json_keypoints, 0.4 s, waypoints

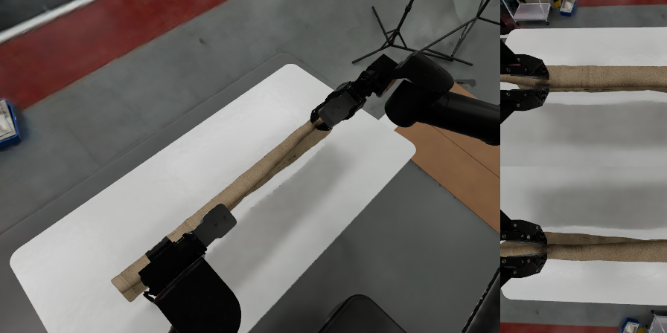R 547 -348 185, 40 2 -91, 91 5 40, 12. L 516 192 184, 40 1 -92, -92 -3 -40, 11. Camera 245 184 888, 39 -35 -85, -68 -74 0
{"right": {"points": [498.4, -350.4, 294.8, 532.3, -348.6, 178.6, 561.3, -347.2, 191.5]}, "left": {"points": [468.3, 190.6, 294.3, 501.9, 191.7, 178.0, 530.7, 192.7, 190.6]}}

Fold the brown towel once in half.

{"right": {"points": [540.7, -348.5, 261.0, 579.2, -346.7, 146.9, 597.6, -345.9, 154.9]}, "left": {"points": [510.0, 193.7, 260.5, 547.4, 195.5, 146.0, 565.8, 196.2, 153.8]}}
